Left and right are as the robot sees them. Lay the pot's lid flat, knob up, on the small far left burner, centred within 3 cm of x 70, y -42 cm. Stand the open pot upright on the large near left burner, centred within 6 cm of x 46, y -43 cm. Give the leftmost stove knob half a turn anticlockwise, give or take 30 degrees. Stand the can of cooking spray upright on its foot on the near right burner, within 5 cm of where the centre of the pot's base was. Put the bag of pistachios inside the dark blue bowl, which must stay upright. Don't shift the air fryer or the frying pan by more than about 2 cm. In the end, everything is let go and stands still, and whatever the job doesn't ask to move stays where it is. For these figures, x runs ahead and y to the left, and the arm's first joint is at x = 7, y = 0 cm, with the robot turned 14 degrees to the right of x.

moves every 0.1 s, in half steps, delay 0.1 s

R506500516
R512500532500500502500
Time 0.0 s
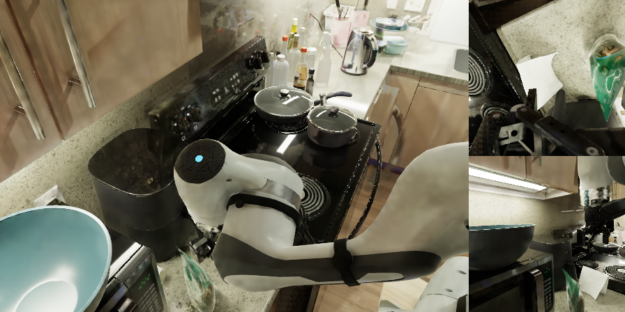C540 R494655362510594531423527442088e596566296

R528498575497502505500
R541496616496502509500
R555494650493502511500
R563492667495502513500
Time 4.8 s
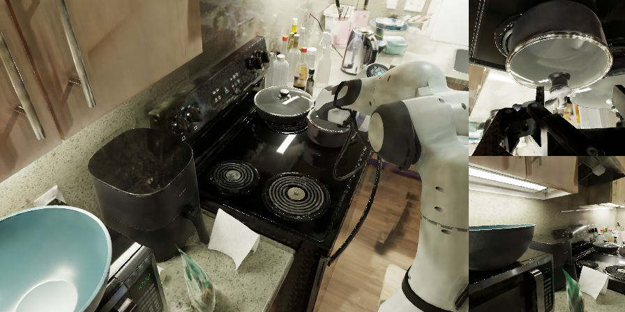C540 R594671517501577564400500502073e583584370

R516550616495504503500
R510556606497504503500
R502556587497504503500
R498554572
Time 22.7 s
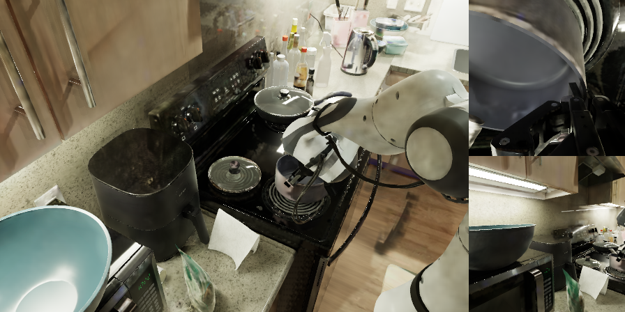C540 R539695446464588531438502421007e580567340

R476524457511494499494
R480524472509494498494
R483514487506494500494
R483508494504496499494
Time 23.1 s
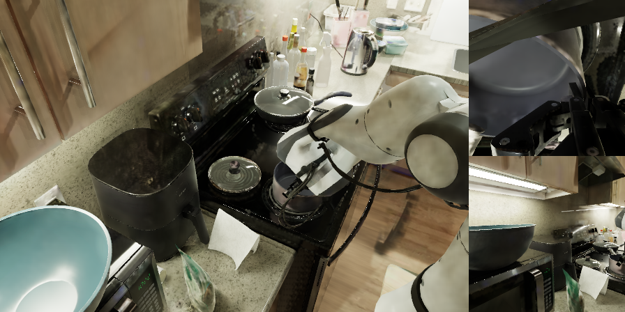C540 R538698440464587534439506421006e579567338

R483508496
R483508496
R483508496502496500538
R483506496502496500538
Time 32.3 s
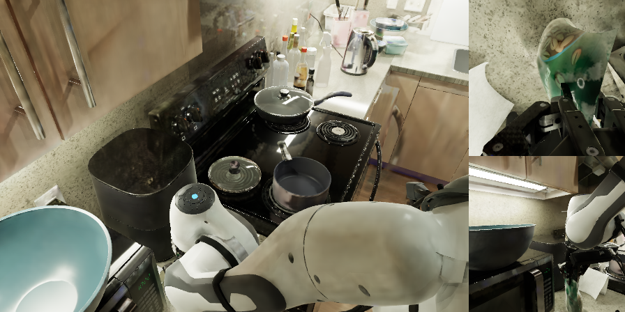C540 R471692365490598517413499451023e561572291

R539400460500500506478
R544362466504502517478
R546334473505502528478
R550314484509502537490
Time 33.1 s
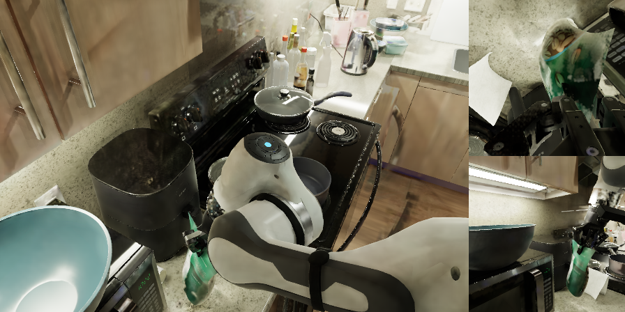C540 R481654359466593515414476455022e592576272

R555304485508500551490
R552304482506500551490
R549306479505500553490
R522308469499504560490
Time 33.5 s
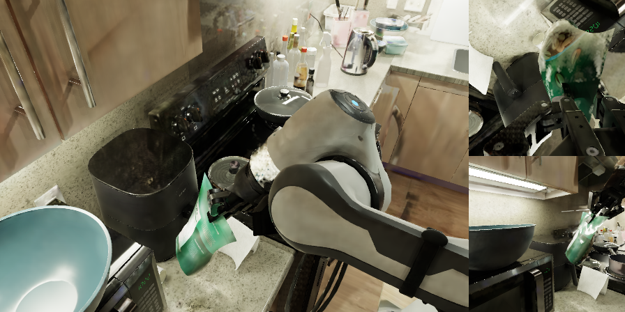C540 R488627359445582517421455458022e608585263

R499308456494506564490
R448332437483512568490
R405352426474516570490
R368392419467520564490
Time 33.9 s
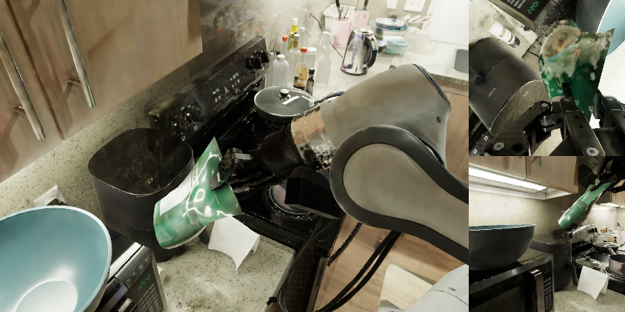C540 R485600352420558515441426467022e618592260

R350424418465520557490
R341458426466518543490
R337480436469516531490
R344502450476514514490
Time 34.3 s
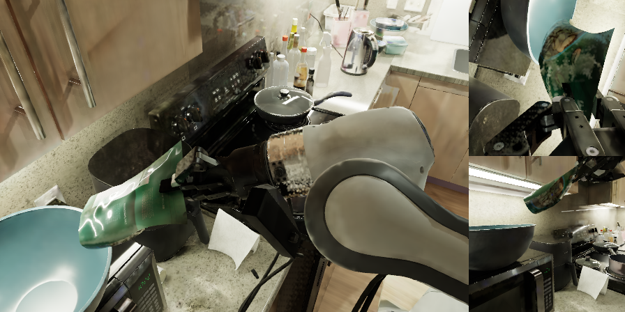C540 R468594340410541515457411484022e617590262

R348514457481512501490
R361526471486510490490
R371534481490508483490
R385540491496506474490
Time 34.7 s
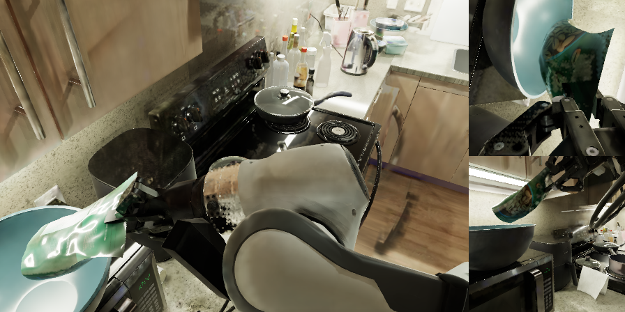C540 R449602332412544515455411496021e605582266

R394546494502504469490
R401550491503502466490
R404552490503500464490
R418542491504500470490
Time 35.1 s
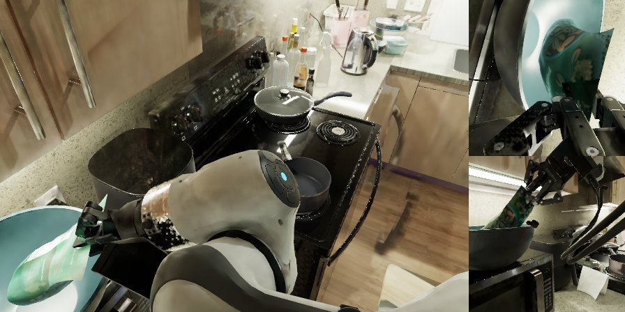C540 R436614329421559516439420497021e591579267

R427532494502500476490
R449510497502500486490
R465496499502500492490
R475486500
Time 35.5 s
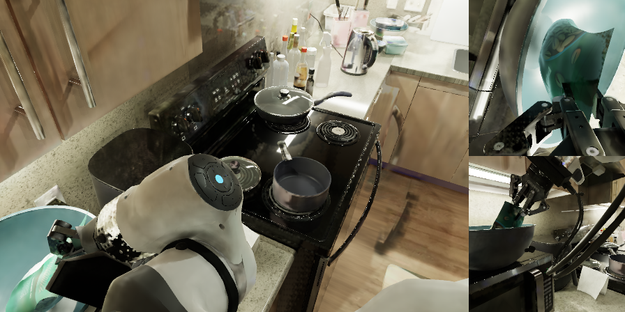C540 R428621328429569517430429497021e580579268

R482484499
R484486500
R483486502
R485488502
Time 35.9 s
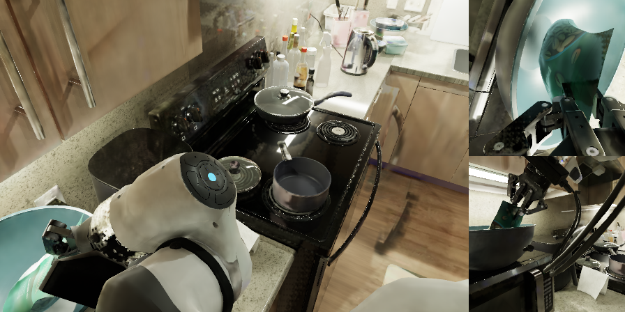C540 R427620328430569517430429497021e579579268

R489492503
R496496501
hold
hold
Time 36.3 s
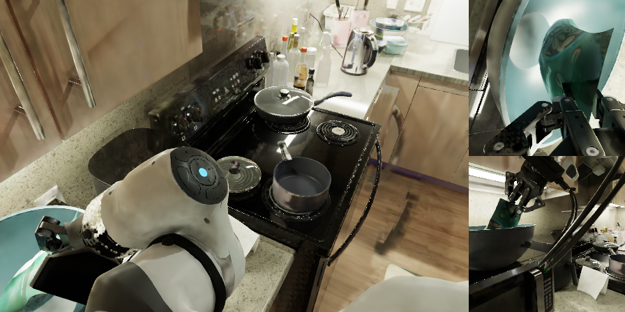C540 R426619329430569517429429496021e577579268

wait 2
R500512502
R499522506
R499530506
R499532510
R499524510
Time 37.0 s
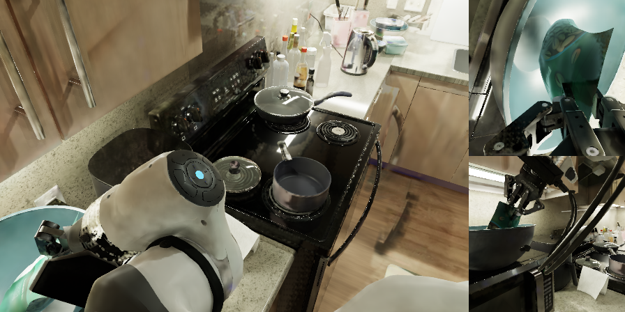C540 R425622328431570516428430497021e577579269

R499514510
R500506508501500504519
R502502509503500505519
R502502509503500505519
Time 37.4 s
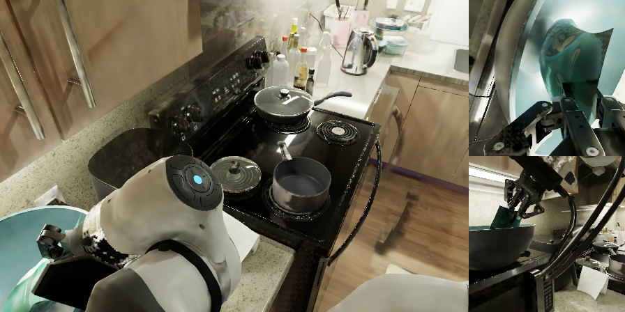C540 R425623328431571516428430497025e576578270

R502504507501500502511
R515496500
R526484496
R552452489
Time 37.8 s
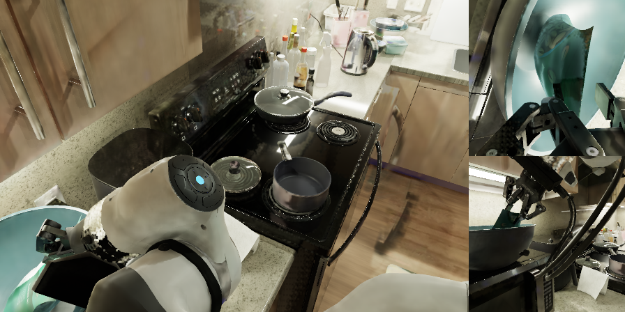C540 R425622329430569517429430497040e577578269

R577426480
R610420483505496495500
R635424489509494490500
R659466510515488481500
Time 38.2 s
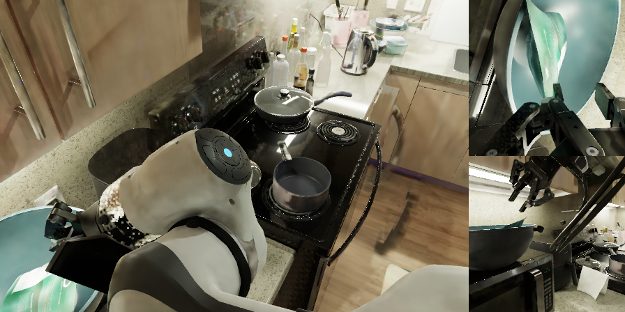C540 R433612328429569515430429497040e585579268

R672504529519484474500
R673552550522478471500
R668582561522476469500
R651606572524468469500
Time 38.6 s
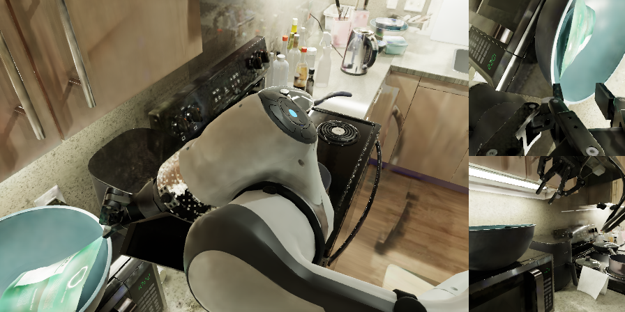C540 R454611333435575515424437486040e598581265

R635618578526464472500
R609630583527456476500
R589636589526452478500
R563642592527446484500
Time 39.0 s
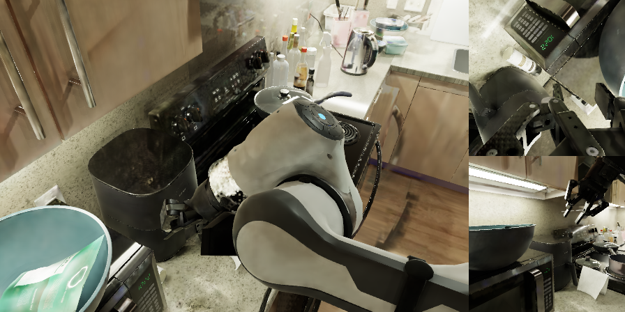C540 R472628347443581514421450465040e604581267

R542646595526444486500
R521650594521442489500
R507652593517444490500
R485652589511448497500
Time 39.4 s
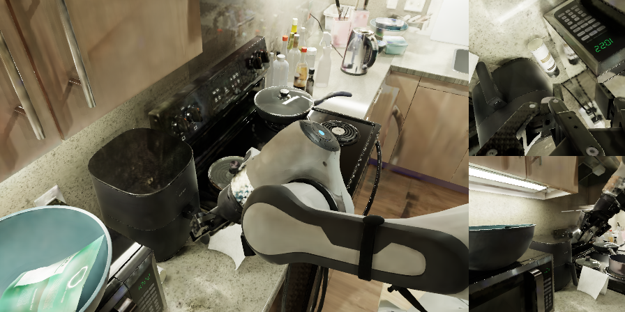C540 R480651364447584511432465436040e600572282

R469654587506452501500
R448654582500460506508
R428652579495466511508
R404646577490476516513
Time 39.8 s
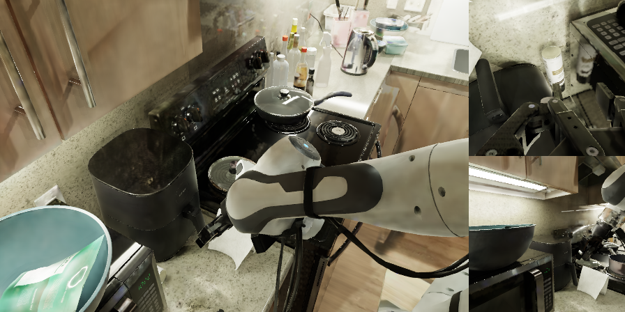C540 R478671375445583503445466423045e589565304

R388644575485482519506
R378636572482488520511
R375628567480490522506
R392598553484492521508
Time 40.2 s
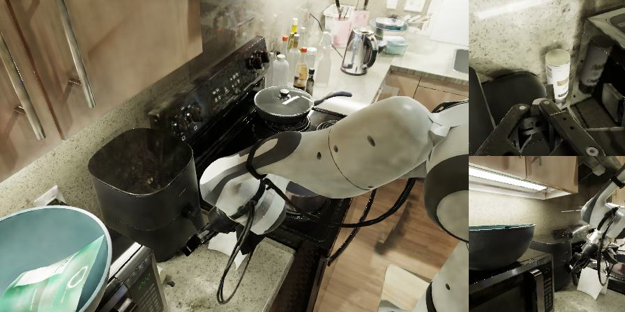C540 R467692383439579491455456423057e569567328

R412568546487494517500
R440530532495496513500
R460500521497498512500
R474480512499498510500
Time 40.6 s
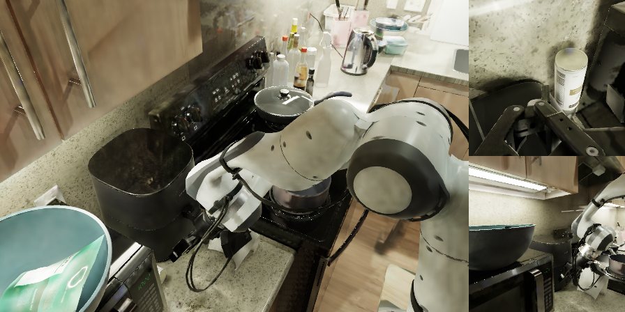C540 R456707389436575485458449425062e556575343

R482474506499498510500
R487474503500498508500
R489476501500498508500
R493480502500498506500
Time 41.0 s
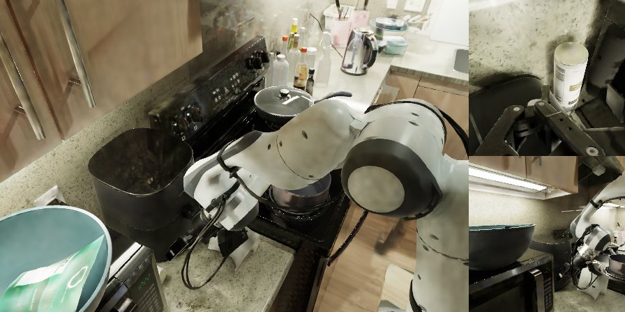C540 R454706389434574484460448425062e555576344

R498484501
R502488500
R502492499
R503494497
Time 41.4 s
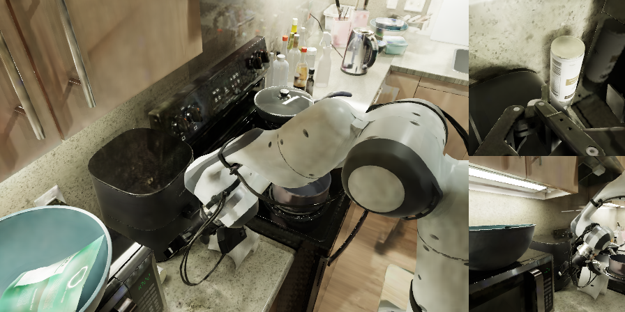C540 R453704390432572484462447424062e555576344

R505498495
R505502495
R505502495
R505502495
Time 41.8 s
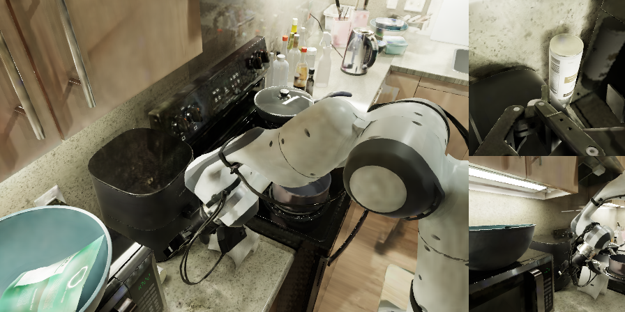C540 R453703390432572484462447424062e555576344

R503502497
hold
hold
hold
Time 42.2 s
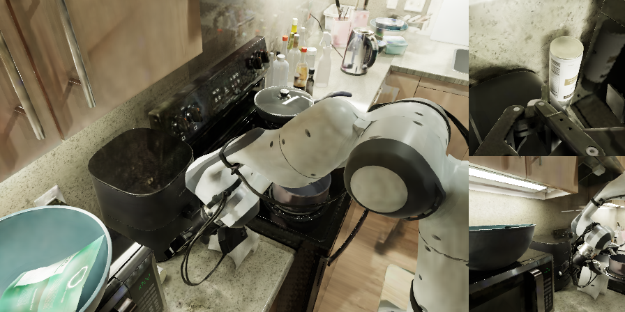C540 R454704390433572484461447424062e555576344

hold
R491512494504502499500
R483526487511502499500
R470546480517504498500
R461566476524504496500
R456576476522504493500
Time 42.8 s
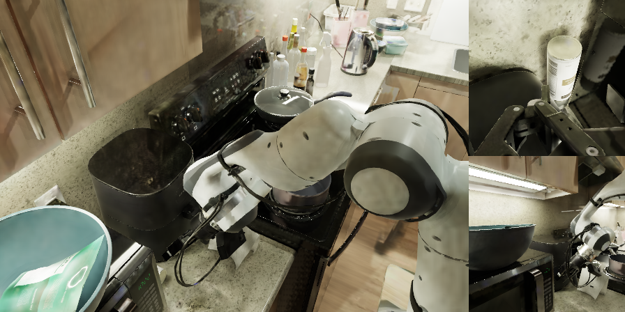C540 R452705387431572488461450423062e554576343

R452580486520504493500
R451572500514504495500
R452566510509502496500
R456558518507502496500
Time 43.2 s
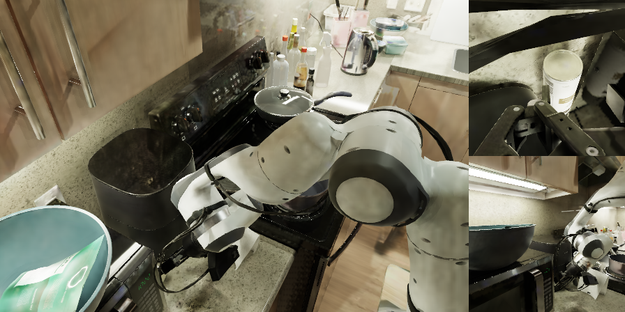C540 R447713382432573495460457419062e548580344

R460554519505502495500
R461552517505504495500
R461550515503502495500
R464550513503502495500
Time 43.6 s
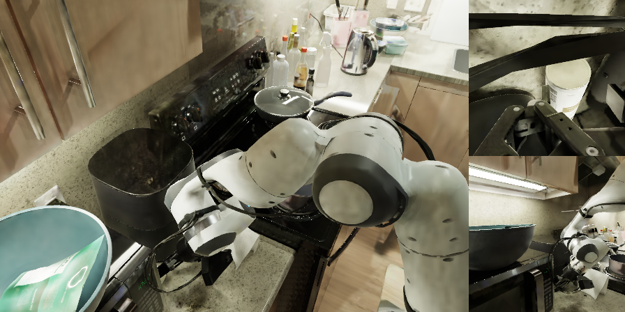C540 R443717383432573495460457419062e544584346

R465548514503502495500
R474542514503502495500
R480534513503502495500
R486528515505504495500
